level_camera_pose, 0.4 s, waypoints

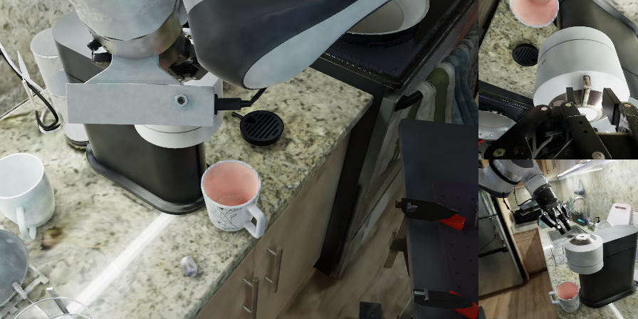R -93 409 482, 0 86 50, -100 -2 2, 34. Camera 744, 0 76 65, 100 0 0
R477602371500586550400498502034

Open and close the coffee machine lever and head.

R476609373502587550400500504033
